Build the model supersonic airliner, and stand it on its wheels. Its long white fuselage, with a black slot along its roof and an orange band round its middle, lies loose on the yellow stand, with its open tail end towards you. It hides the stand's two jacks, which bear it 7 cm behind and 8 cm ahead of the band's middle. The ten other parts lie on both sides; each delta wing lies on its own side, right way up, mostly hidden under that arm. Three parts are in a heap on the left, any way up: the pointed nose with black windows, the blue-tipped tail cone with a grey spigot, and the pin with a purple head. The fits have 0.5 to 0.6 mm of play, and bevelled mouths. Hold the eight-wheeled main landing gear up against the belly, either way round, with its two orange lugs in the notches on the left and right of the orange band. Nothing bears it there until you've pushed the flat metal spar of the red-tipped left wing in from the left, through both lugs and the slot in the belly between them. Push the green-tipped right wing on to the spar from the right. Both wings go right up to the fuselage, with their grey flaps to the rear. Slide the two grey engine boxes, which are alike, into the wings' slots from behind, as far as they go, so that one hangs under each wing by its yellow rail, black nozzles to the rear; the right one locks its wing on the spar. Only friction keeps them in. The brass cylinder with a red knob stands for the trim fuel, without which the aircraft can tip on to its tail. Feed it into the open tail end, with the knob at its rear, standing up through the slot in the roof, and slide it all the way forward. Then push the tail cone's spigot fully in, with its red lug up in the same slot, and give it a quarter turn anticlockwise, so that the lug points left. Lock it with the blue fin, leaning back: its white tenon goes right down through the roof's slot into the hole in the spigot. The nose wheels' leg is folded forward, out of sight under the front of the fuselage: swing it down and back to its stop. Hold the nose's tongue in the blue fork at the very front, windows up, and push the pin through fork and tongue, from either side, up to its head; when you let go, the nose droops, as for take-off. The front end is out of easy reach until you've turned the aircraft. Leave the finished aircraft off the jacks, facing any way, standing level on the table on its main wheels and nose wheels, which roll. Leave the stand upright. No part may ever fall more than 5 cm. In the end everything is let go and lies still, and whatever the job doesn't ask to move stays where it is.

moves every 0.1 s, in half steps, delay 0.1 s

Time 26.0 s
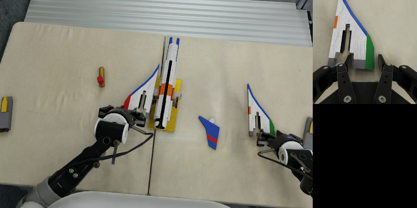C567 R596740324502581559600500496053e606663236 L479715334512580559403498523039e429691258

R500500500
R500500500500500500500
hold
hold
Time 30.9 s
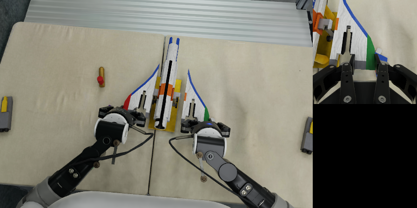C567 R536716326507581559599500488039e575684247 L479715334512580559403498523039e429691258

hold
R494498500
R488498501502502498490
R482498503e465518493
R478498504e457522487
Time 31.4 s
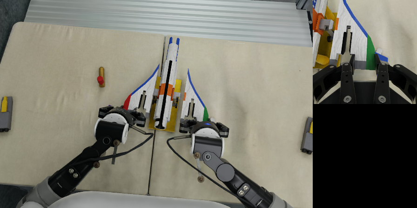C567 R535716326508580560599499488039e573685247 L479715334512580559403498523039e429691258

R476504498
R480502502
R480500504
R478498504e457518485
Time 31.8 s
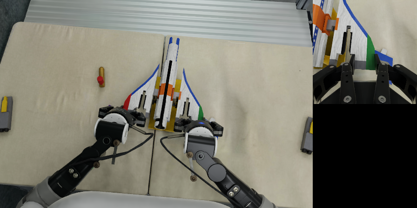C567 R531716327508580559599499487039e566688246 L479715334512580559403498523039e429691258

R482498503e452522478 L504500500
R482500501500498502490 L508500497
R490500501 L512500497500502498490
R492500501e479508488 L518500497
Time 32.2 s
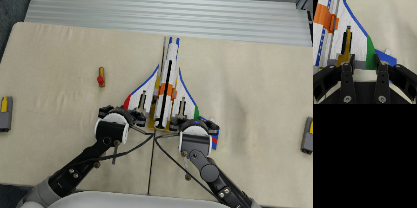C567 R529716327508580560599499488039e560690244 L479715334512580559403497523039e429691258

R492500501e477510486 L516500497
R490500499 L520498496500504500490
R490500499 L526498494
R490500499 L524498494
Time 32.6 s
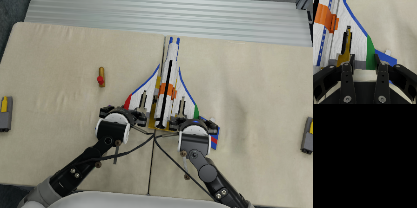C567 R529716328509580560599499488039e557691243 L479715334511580559403497523039e430691259

R488498499 L524500494e502498506
R490498499 L518500495e500498506
R490500499e485504493 L514498497
R490500499e483504493 L512500497
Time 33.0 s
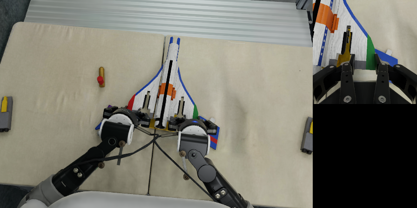C567 R528716328508580560599499488039e557691243 L482715334512580559403497524039e431690259

R490500499 L512500495
R492500499 L512500495
R492500499 L512500495
R492500499 L512500495
R492500499 L512500495
R492500499 L512500495
R492500499 L512500495
R492500499 L512500495
R492500499 L512500495
R492500499500496502490 L512500495
R492500499 L512500495
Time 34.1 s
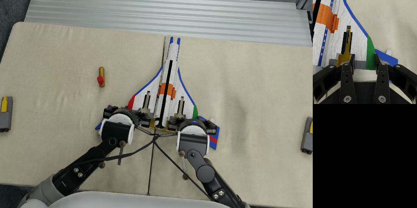C567 R528716328508580560599499488039e555692242 L482715334512580559403497524039e431690260

R492500499500494502490 L512500495
R492500499 L512500495
R490498499 L514498495
R490498501 L516498495
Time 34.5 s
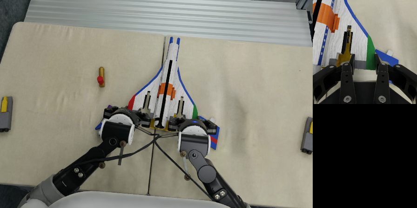C567 R527716328507580560599499489039e556692242 L482715334512580559403497523039e431690260

R490500499 L516500495
R490498499 L516500495
R490498499 L514500495
R490500499 L514500495
R490500499 L514498495
R490498499 L514498495
R490498499 L514500495
R490500499 L514500495
R490500499 L514498495
R490498499498498500515 L514498495500504498515
R492498499498498500515 L512500495500504498515
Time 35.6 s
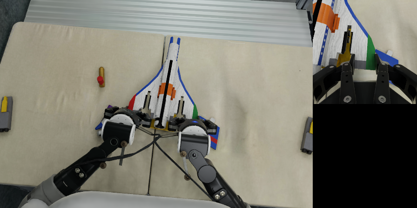C567 R527716328507580560599499489040e556692242 L482715334511580559403497523039e432690260

R494500498500498502513 L510500495500504498513
hold
R506500500
R506500502
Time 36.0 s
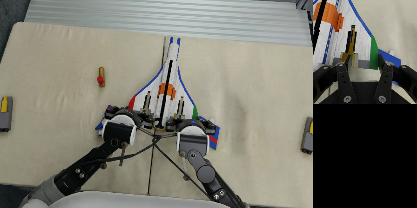C567 R526716327505580560600500491053e555692242 L484715333513580559403498525053e432690260

R506488496 L497486492
R503476490 L495472486
R509468487 L479464486
R519466484 L465462487500498500500
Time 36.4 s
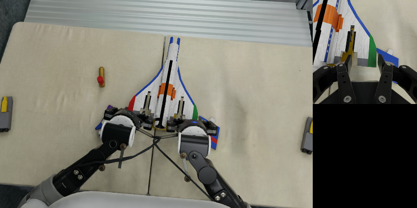C567 R526713326506580559600500491053e557691242 L483712331514580558403498526053e430690259

R537476487500504500500 L443478493500494500500
R551488488 L429494496502492500500
R547496488500504498500e518504476 L435504495500492500500
R553502488500506498500e518504472 L435508495498494500500
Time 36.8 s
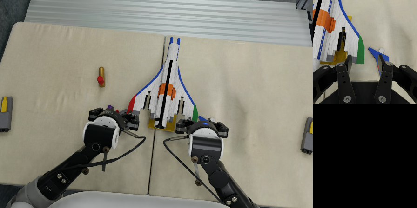C567 R534708323507580560599500489053e562691240 L473708329513580559403499522053e422690258

R557508485500506502500 L429508496500494500500
R559506489500506500500 L427510496500492502500
R561508487 L429512494498492502500
R563508489500506500500 L427512496498492502500
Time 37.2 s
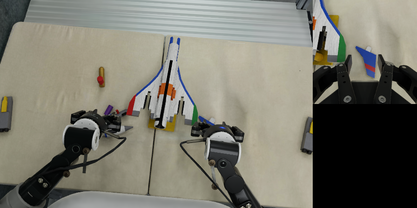C567 R545709321508580559599500486053e567691235 L460709328510580559402499518053e413689253

R563510487500508498500 L429512496500494502500
R561510487 L429512496500494500500
R565512487498504500500 L425512494498492500500
R563512487498506498500 L429512494498492502500
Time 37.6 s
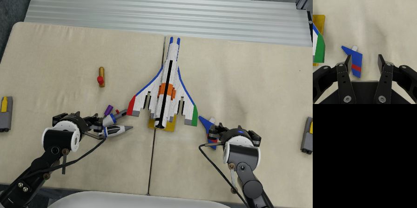C567 R557711319510580559598501483053e574690229 L446711328508580559401500514053e405688247

R563512487500506498500 L431512494500494502500
R565514487500506500500e542482473 L427514494500494502500
R563514487498508498500e540482477 L429514494498494502500
R565512487498508498500 L429516494498492500500
